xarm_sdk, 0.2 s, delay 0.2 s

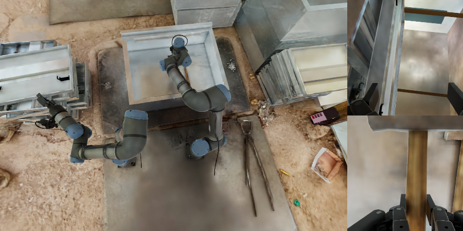R 709 -190 163, 5 1 -100, 7 -100 -1, 27. L 357 637 468, 76 65 -6, -2 12 99, 88. Camera -110 -13 1374, 30 -9 -95, -11 -99 5
right.set_servo_cartesian([708.6, -189.6, 163.3, -179.5, -2.8, 4.1])
right.set_gripper_position(260)
left.set_servo_cartesian([357.1, 636.9, 467.7, 93.7, 5.9, 131.0])
left.set_gripper_position(849)

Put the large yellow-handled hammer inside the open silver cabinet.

right.set_servo_cartesian([709.2, -189.8, 78.9, -179.6, -2.8, 4.2])
right.set_gripper_position(0)
left.set_servo_cartesian([357.1, 636.9, 467.7, 93.6, 6.0, 131.1])
left.set_gripper_position(850)
